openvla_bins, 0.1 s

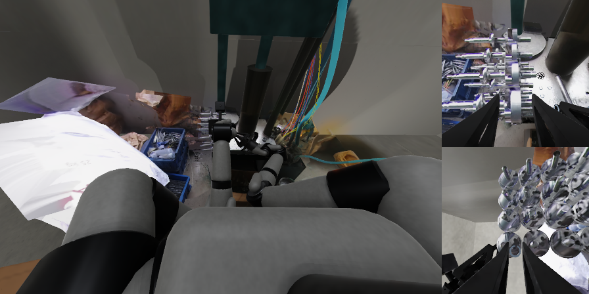R 79 -69 692, -77 -56 31, -22 68 70, 17. L -6 -112 638, -2 -28 96, 100 0 2, 41. Base. Camera 605, 3 -69 -72

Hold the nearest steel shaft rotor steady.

126 128 127 127 125 132 37 127 128 129 128 128 128 120 128 128 128
